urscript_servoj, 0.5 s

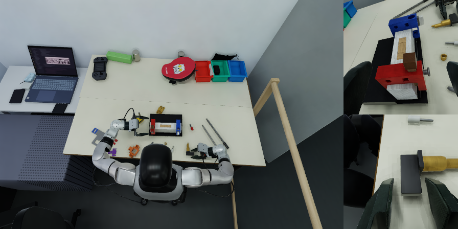R joints -11 -62 43 28 40 -33 75, 187 -178 12, -1 86 -51, 100 -3 -7, 34. L joints -35 59 -41 15 -41 -20 -63, 304 91 130, 18 -93 -31, -95 -9 -29, 80. Camera -155 -40 1126, 48 0 -88, 3 -100 2
servoj([-0.1977, -1.0905, 0.7451, 0.4940, 0.6920, -0.5720, 1.3057]) # right
rq_move(149) # right
servoj([-0.6187, 1.0381, -0.7165, 0.2685, -0.7182, -0.3446, -1.0985]) # left
rq_move(4) # left

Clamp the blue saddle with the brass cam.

servoj([-0.2064, -1.0866, 0.7507, 0.4977, 0.6851, -0.5710, 1.3026]) # right
rq_move(255) # right
rq_move(0) # left
